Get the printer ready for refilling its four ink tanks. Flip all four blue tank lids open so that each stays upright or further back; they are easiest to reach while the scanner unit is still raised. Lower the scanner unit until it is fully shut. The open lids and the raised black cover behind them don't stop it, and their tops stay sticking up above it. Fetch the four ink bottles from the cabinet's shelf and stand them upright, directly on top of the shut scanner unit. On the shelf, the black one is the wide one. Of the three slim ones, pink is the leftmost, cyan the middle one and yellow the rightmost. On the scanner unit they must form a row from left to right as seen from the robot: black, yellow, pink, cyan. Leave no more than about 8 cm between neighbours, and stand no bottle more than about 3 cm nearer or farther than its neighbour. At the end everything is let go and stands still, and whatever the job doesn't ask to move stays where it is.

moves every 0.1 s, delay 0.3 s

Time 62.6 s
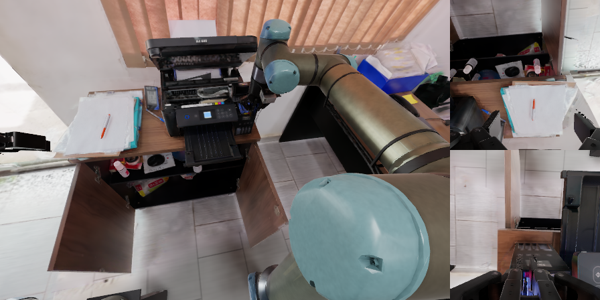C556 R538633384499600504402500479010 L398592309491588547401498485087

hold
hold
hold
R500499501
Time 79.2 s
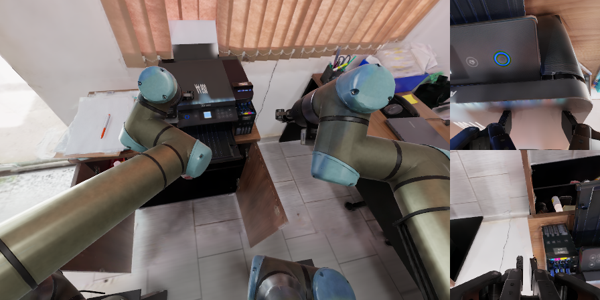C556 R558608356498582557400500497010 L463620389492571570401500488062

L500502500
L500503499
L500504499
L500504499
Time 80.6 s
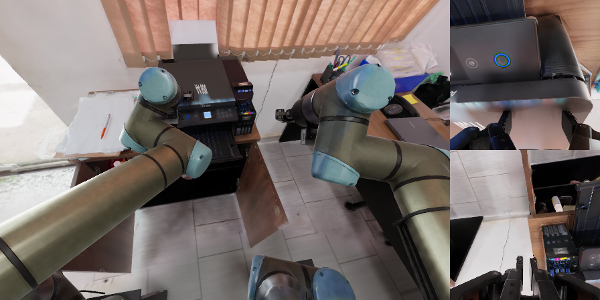C556 R558608356498582557400500497010 L463620389491571570401500488063

L481491453510499501500
L474503443513499502505
L473506439515499502505
L472519438514500501508
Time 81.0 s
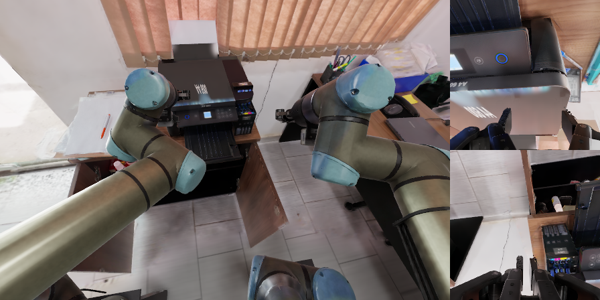C556 R558608356498582557400500497010 L460612379491566574401500488063

L474528441514500501500
L479546453511499501505
L483556462509499501500
L490568477505500501500
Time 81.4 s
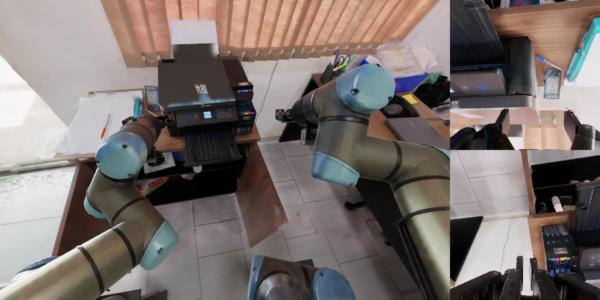C556 R558608356498582557400500497010 L451616357489552585401500487069

L494573485503500501500
L498577495
L499577498
L499578500
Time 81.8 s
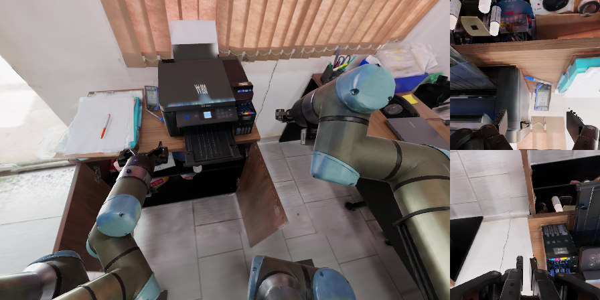C556 R558608356498582557400500497010 L445638344488543590401500487072

L499578500
L503578500
L507576502500501500500
L520572504500503500500
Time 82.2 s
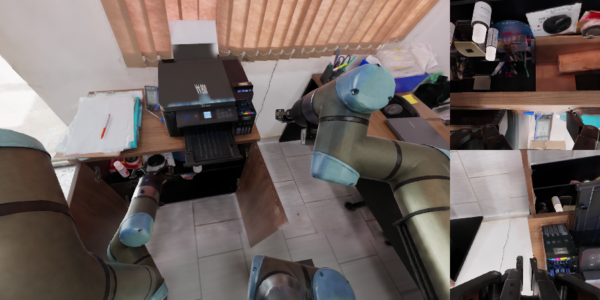C556 R558608356498582557400500497010 L445666343488542590401500486072

L530569506500504500500
L547558509500505500500
L555549510500506499500
L559533511500507499500
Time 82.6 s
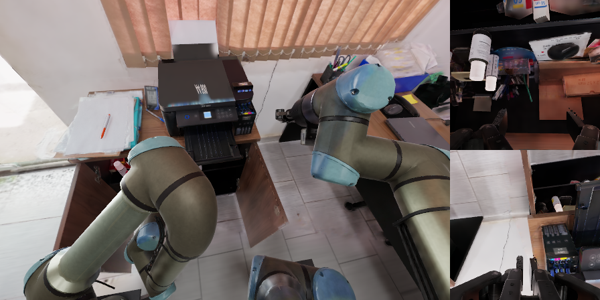C556 R558608356498582557400500497010 L449693344490542590401500489072

L555524510500506500500
L541513508500505500500
L529509506500503500500
L513505503
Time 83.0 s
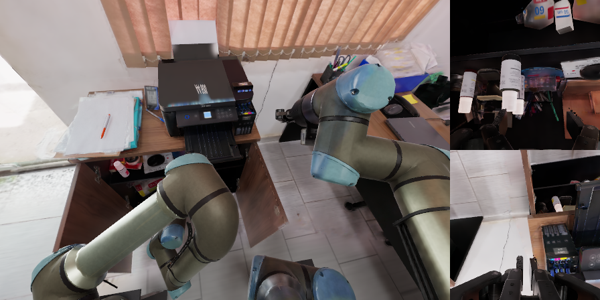C556 R558608356498582557400500497010 L468710347497542591400500496072

L506502501
hold
hold
hold
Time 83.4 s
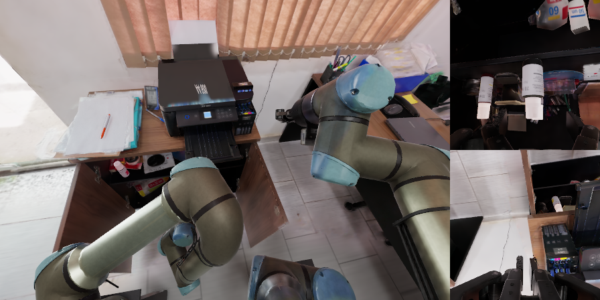C556 R558608356498582557400500497010 L478713349500542591400500500072

L501506508
L501513515
L501523528
L500528535
L500528539
L500524537
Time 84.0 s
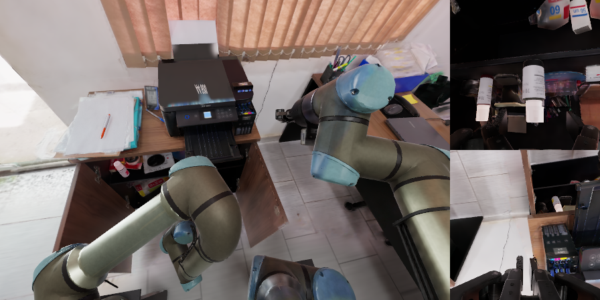C556 R558608356498582557400500497010 L478716353500542591400501500072

L500517534
L499513532
L499511530
L499511529
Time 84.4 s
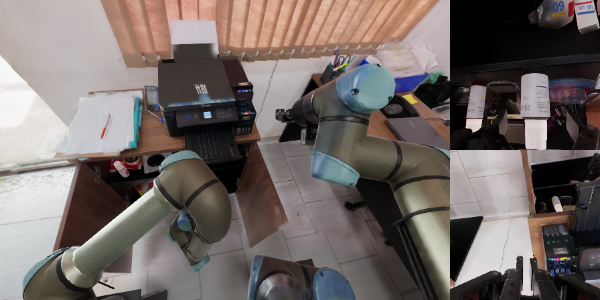C556 R558608356498582557400500497010 L479725366500542591400501500072

L499509526
L499507523
L499504513
L500502506
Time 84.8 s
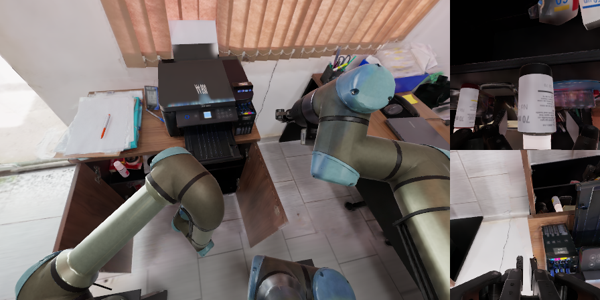C556 R558608356498582557400500497010 L478729377500542591400501500072

hold
hold
L499501500500500500460
L499501500500500500460
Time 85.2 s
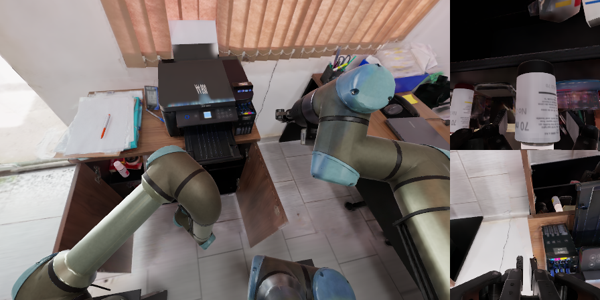C556 R558608356498582557400500497010 L478730381500542591400500500072

L500501500500500500460
L500500501500500500460
L500500501500500500460
L500500500500500500460
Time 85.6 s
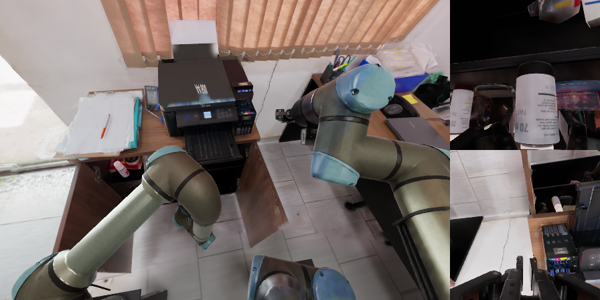C556 R558608356498582557400500497010 L478731381500542591400500500052

L500500500500500500460
hold
hold
hold
